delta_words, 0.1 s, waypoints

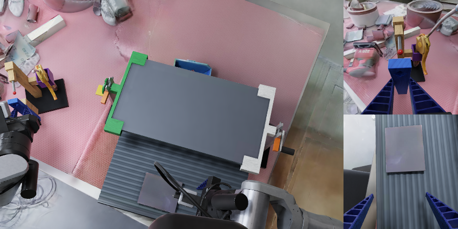R 66 1003 50, -45 89 8, 29 7 96, 103. L -450 918 327, -23 49 84, 97 2 26, 28. Camera 1105, 0 95 32, 100 0 0

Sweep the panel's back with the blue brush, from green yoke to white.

R right 0 tipaway 0 open 1 L up 2 away 8 tipright 1 close 28
